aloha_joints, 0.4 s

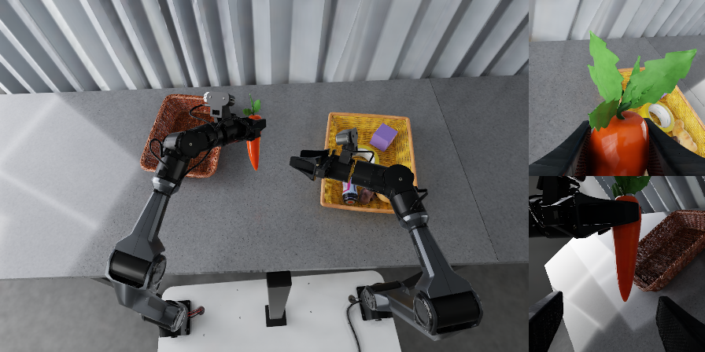R joints 6 72 -62 78 55 -47, 296 -87 299, 47 87 -18, 61 -46 -64, 69. L joints -23 99 -102 -36 46 10, 409 16 304, 57 -68 -46, -54 -73 42, 37. Camera -103 17 955, 48 -2 -88, -8 -100 -2
[-0.402, 1.723, -1.780, -0.636, 0.799, 0.171, 0.37, 0.100, 1.252, -1.080, 1.357, 0.967, -0.813, 0.70]

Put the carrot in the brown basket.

[-0.241, 1.919, -2.036, -0.331, 0.877, 0.234, 0.00, 0.085, 1.260, -1.056, 1.353, 0.951, -0.814, 0.70]
